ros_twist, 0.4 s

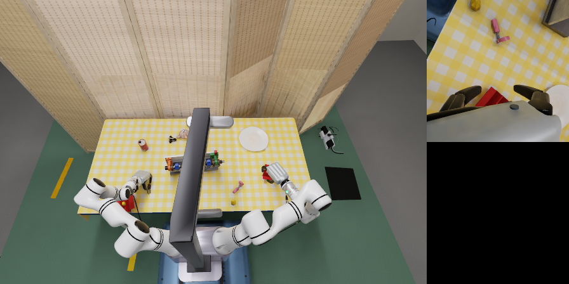R 339 -368 193, 19 32 -93, 86 41 32, 47, tips -7 66 134, -6 133 142, -14 89 85, -32 88 81, -51 93 79. L 373 319 30, -32 -25 -92, 94 -18 -28, 47, tips 13 62 135, 15 129 142, 20 86 84, 37 87 77, 56 94 73. Camera -163 -44 1365, 53 -3 -85, -5 -100 1

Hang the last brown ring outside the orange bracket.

right_twist: {linear: {x: 0.000, y: 0.000, z: 0.000}, angular: {x: 0.00, y: 0.00, z: 0.00}}
right_gripper: {position: 0.052}
right_thumb: {thumb_x: 0.000, thumb_y: 0.000, thumb_z: 0.000}
right_index: {index_x: 0.000, index_y: 0.000, index_z: 0.000}
right_middle: {middle_x: 0.000, middle_y: 0.000, middle_z: 0.000}
right_ring: {ring_x: 0.000, ring_y: 0.000, ring_z: 0.000}
right_little: {little_x: 0.000, little_y: 0.000, little_z: 0.000}
left_twist: {linear: {x: 0.000, y: -0.001, z: -0.015}, angular: {x: 0.00, y: 0.00, z: 0.00}}
left_gripper: {position: 0.054}
left_thumb: {thumb_x: 0.000, thumb_y: 0.000, thumb_z: 0.000}
left_index: {index_x: 0.000, index_y: 0.000, index_z: 0.000}
left_middle: {middle_x: 0.000, middle_y: 0.000, middle_z: 0.000}
left_ring: {ring_x: 0.000, ring_y: 0.000, ring_z: 0.000}
left_little: {little_x: 0.000, little_y: 0.000, little_z: 0.000}
